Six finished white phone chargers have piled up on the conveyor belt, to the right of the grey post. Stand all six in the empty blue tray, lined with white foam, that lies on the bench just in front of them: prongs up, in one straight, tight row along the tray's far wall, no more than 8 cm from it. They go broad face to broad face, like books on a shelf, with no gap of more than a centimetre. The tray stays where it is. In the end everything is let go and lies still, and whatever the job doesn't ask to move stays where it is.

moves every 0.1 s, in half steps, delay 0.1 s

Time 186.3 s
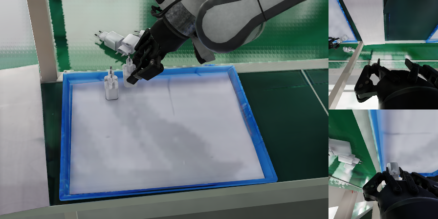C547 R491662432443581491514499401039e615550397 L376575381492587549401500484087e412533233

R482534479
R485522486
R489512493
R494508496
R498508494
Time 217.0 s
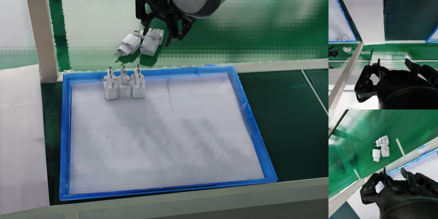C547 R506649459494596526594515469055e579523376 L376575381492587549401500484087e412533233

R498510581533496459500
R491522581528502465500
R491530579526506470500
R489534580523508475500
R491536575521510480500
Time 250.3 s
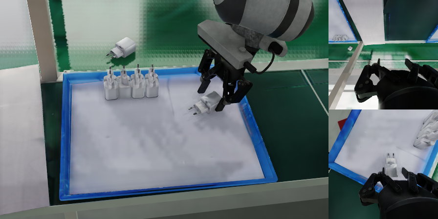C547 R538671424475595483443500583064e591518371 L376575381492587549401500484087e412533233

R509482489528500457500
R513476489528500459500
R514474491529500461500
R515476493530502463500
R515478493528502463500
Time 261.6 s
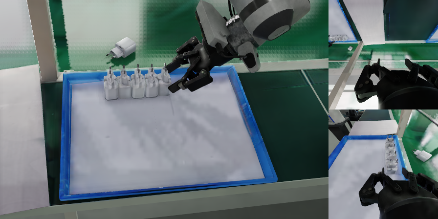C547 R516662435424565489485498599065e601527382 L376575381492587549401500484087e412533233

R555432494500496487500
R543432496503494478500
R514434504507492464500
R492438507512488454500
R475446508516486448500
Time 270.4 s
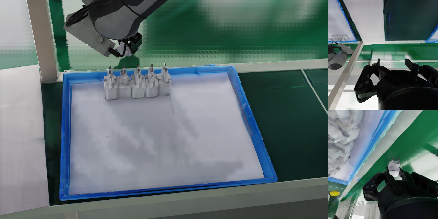C547 R491668467526591531425499566039e551543382 L376575381492587549401500484087e412533233

R540444455490508520490
R551438445487510525490
R565432436485512530490
R576428430482514535490
R581430428478516541490
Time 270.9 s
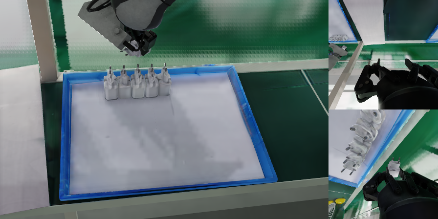C547 R500660457511597520432493573039e563530377 L376575381492587549401500484087e412533233

R587432431477518546490
R580442442477520546490
R570452451479520545490
R554462465482518540490
R538470475485516537490
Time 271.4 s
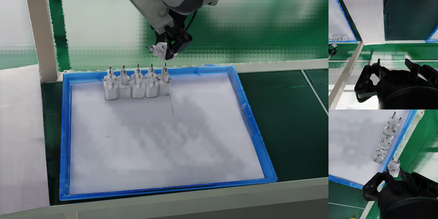C547 R514654447488599505446489584039e577519371 L376575381492587549401500484087e412533233

R527476485486514534490
R518478490488514534490
R513480496488512534490
R513482500489512535490
R509482501487512536490
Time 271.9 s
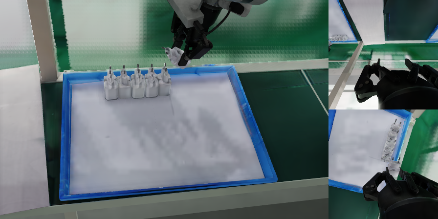C547 R520653441468595496458490590039e586516369 L376575381492587549401500484087e412533233

R507484502487512538490
R501486502486512539490
R496488501484510541490
R490490501485510543490
R486492503484510547490
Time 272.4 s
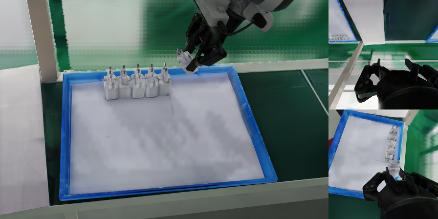C547 R525654437447584491471492595039e595517370 L376575381492587549401500484087e412533233

R482496504484510554490
R480498504484510558490
R477500508484510560490
R474500511484510560490
R469500515487510557490
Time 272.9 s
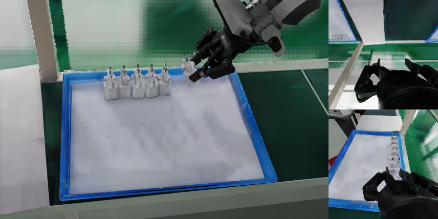C547 R526657432427567486479498598039e605522376 L376575381492587549401500484087e412533233

R467500520489510554490
R461506528492508547490
R459514535496508539490
R458522539501506527490
R461528542503504520490
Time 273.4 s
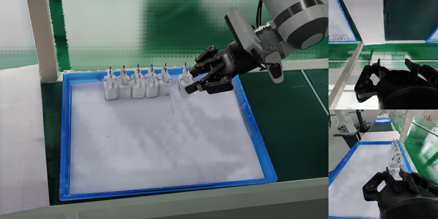C547 R522662428415550484482501598039e616532383 L376575381492587549401500484087e412533233

R471520546505504515490
R480512547506504511490
R486506545506504506490
R489504544506504504490
R489502544506504504490
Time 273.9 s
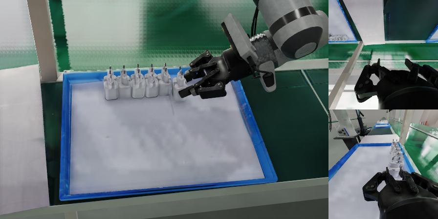C547 R520664429412546484483501598039e618538388 L376575381492587549401500484087e412533233

R489502542506504504490
R491502537506504504490
R493502523
R497500511
hold
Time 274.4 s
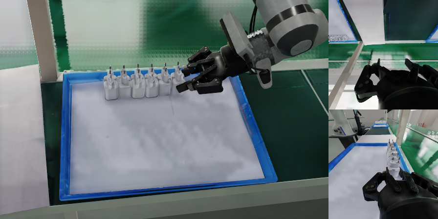C547 R519664434412545487484498599039e617539389 L376575381492587549401500484087e412533233

hold
R501496497
R501496497
R501496497
R501496497
R501496497
R501496497
R501496497
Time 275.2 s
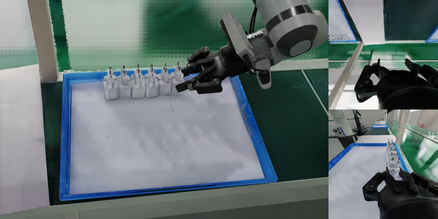C547 R519664434411544487484498599039e617539389 L376575381492587549401500484087e412533233

hold
R501500502
R499502503
R499502504
R499504503
R499504503
R499504503
R499504503
R499504503
R499504503500500500527
R499502503500500500527
R498502501500498500527
R498502501500498500519
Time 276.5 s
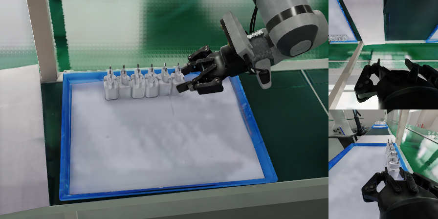C547 R519664434411544487485498599060e617540390 L376575381492587549401500484087e412533233

R497504499498498501510
R499504498
hold
hold
hold
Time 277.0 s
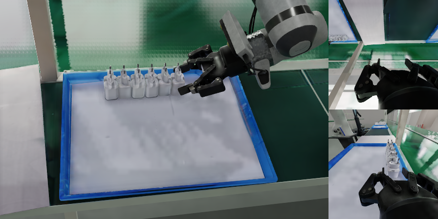C547 R518665434411543487484498599065e617540390 L376575381492587549401500484087e412533233

hold
hold
hold
hold
R503498495
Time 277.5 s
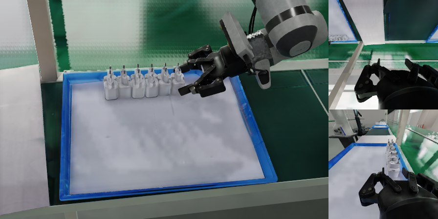C547 R519665434411544486484498599065e617540390 L376575381492587549401500484087e412533233

R505496490
R515490493
R525486494
R542476499
R556466502
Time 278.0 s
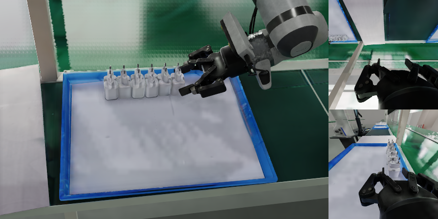C547 R520665434411543485483499599065e618539389 L376575381492587549401500484087e412533233

R566458503
R570454502
R569444498
R567434492
R559430489500500494500
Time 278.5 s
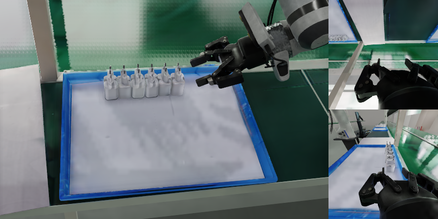C547 R531656437410541486484498599065e619533383 L376575381492587549401500484087e412533233

R554432486500500494500
R543440483502500493500
R536448482500500494500
R523464482500500494500
R515478482
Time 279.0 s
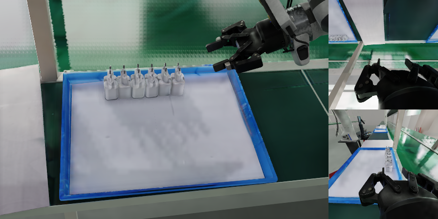C547 R537647438411543486483498599065e618526377 L376575381492587549401500484087e412533233

R511488482
R507494483
R507494483
R506494487
R504494492
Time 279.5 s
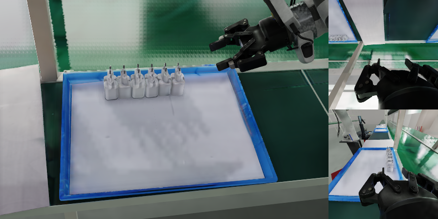C547 R538646436411544485483499599065e616524374 L376575381492587549401500484087e412533233

R501496497
hold
hold
R497500505
R499502504
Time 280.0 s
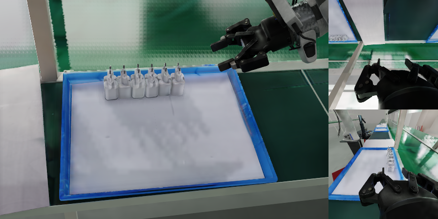C547 R538646435412545485483499599065e616523373 L376575381492587549401500484087e412533233

R499502504
R499502504
R499502504
R499502504
R499502504
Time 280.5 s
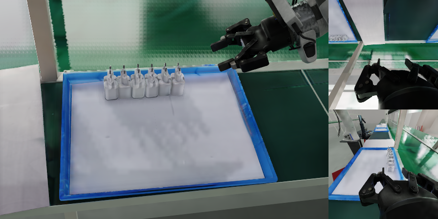C547 R539645435412545485483499599065e616523373 L376575381492587549401500484087e412533233

R499502504
R499502504
R499502504
R499502504
R499502504
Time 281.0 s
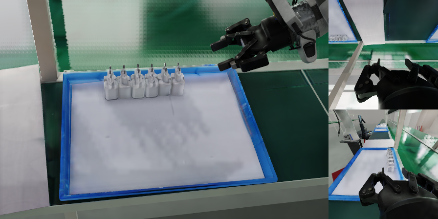C547 R538645435412544486483499599065e616523373 L376575381492587549401500484087e412533233

R499502503
done
